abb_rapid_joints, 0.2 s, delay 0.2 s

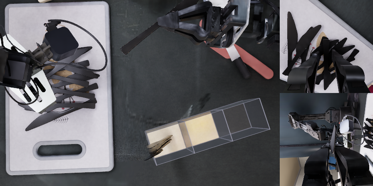R joints -1 -9 61 8 -52 87, 30 -50 222, 13 99 0, -1 0 -100, 3. L joints -9 0 45 2 46 -45, -46 203 31, 1 -1 -100, 80 61 0, 23. Camera -116 -2 709, 7 -2 -100, 0 -100 2
T_ROB_R: MoveAbsJ [-1.1,-8.6,60.7,7.8,-51.8,86.5], vmax, fine, tool0;
T_ROB_R: g_MoveTo 2.8;
T_ROB_L: MoveAbsJ [-8.8,-0.5,44.6,1.9,45.9,-45.3], vmax, fine, tool0;
T_ROB_L: g_MoveTo 22.6;

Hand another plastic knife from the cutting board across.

T_ROB_R: g_MoveTo 0.0;
T_ROB_L: MoveAbsJ [-8.4,-0.4,44.8,1.2,45.4,-44.9], vmax, fine, tool0;
T_ROB_L: g_MoveTo 3.1;
